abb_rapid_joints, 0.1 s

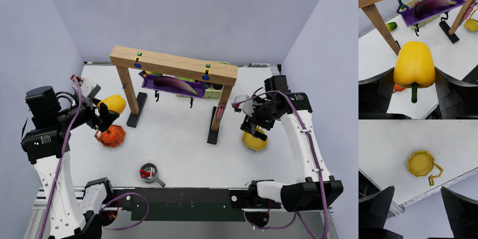R joints 4 72 80 -79 -10 -62, 236 -293 217, 31 18 -93, 89 -40 21, 92. L joints 15 51 81 -62 50 27, 211 241 361, 73 -59 -34, -63 -77 -1, 68. Camera -172 21 944, 51 -1 -86, 0 -100 1
T_ROB_R: MoveAbsJ [3.8,72.2,79.8,-79.1,-9.7,-62.4], vmax, fine, tool0;
T_ROB_R: g_MoveTo 91.6;
T_ROB_L: MoveAbsJ [15.3,51.4,81.3,-62.3,50.4,26.6], vmax, fine, tool0;
T_ROB_L: g_MoveTo 67.8;

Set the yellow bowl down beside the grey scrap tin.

T_ROB_R: MoveAbsJ [-1.4,79.7,88.4,-85.5,-6.5,-68.9], vmax, fine, tool0;
T_ROB_L: g_MoveTo 26.9;
